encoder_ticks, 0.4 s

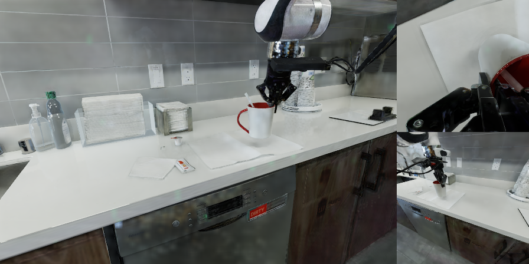R joints -6 4 -6 -121 1 135 7, 583 -121 141, 14 -2 -99, 35 94 3, 6. Camera 39 387 293, 88 -36 -30, -39 -92 -5
1981,2092,1978,668,2064,3583,2133,6

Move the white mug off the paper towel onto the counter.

1937,2135,1951,722,2105,3569,2020,0
